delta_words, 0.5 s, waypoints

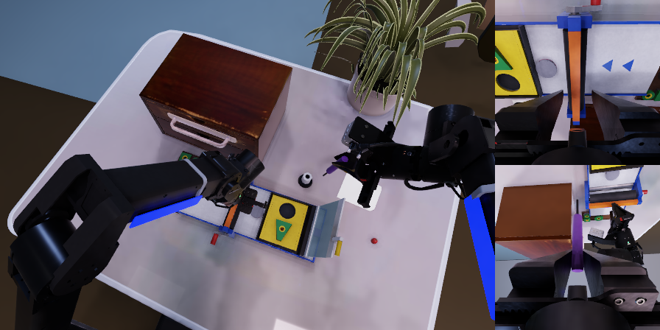R 174 495 214, -65 68 33, -46 -1 -89, 13. L -47 690 196, 7 98 18, -94 0 35, 40. Camera 803, -2 92 39, 100 2 0

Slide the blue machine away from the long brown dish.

R right 0 tipaway 0 close 13 L right 1 down 8 away 4 tipaway 1 close 1
